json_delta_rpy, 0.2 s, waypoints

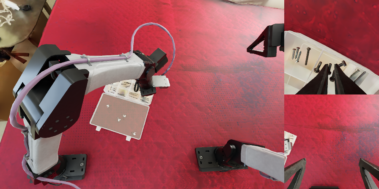R 279 -351 319, 48 0 -88, 2 -100 1, 90. L 305 -44 23, 9 -17 -98, -99 -14 -6, 10. Camera 50 12 562, 40 -4 -92, -5 -100 2

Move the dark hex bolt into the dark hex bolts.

{"right": {"position": {"x": -0.1, "y": 0.1, "z": 0.0}}, "left": {"position": {"x": 1.1, "y": -2.1, "z": 0.8}, "rotation": {"roll": -1.0, "pitch": -0.2, "yaw": 0.0}, "grip": 0.10}}
